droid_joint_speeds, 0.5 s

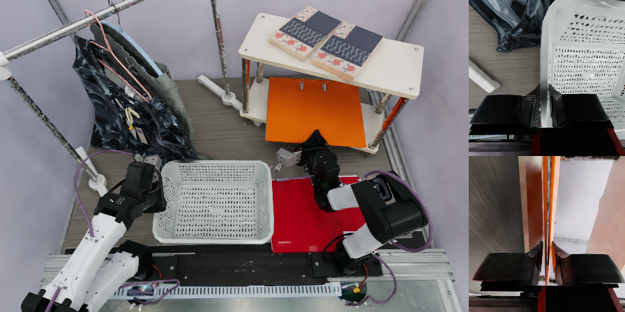R joints 19 89 18 62 11 -87, 385 -247 130, 98 13 -14, 14 0 99, 18. L joints -18 44 34 -46 -5 -18, 181 249 94, 55 -10 -83, -1 -99 11, 16. Camera -175 4 961, 51 2 -86, -2 -100 -3

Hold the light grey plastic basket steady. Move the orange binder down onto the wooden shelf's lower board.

[0.00, 0.03, 0.00, 0.02, 0.00, 0.00, 1.00, 0.00, 0.00, 0.00, 0.00, 0.00, 0.00, 1.00]
